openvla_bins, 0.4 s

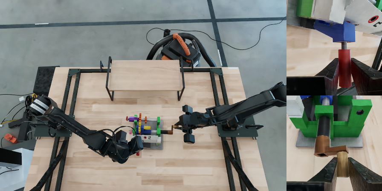R 174 161 962, -69 28 67, 5 -90 43, 13. L -28 263 887, 68 24 70, 70 -49 -52, 15. Camera 1042, -2 -43 -90

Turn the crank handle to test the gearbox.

128 128 128 128 128 128 9 128 125 131 128 128 128 0
